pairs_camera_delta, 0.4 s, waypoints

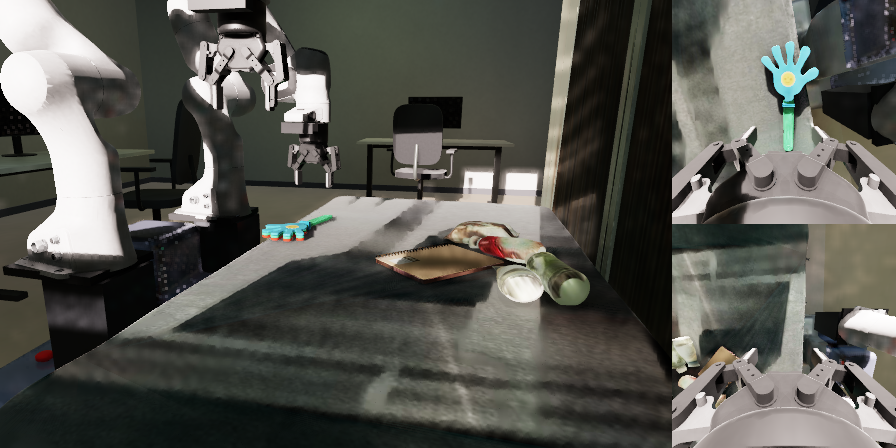R -149 -191 748, -2 97 24, -96 -9 26, 85. L -58 -107 1210, -1 97 23, -87 -12 47, 85. Camera 295, 0 -97 -23

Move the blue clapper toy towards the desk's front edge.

L: position x=+0 y=-1 z=+0 rotation rx=-0.1 ry=+0.0 rz=-0.3 grip=+1
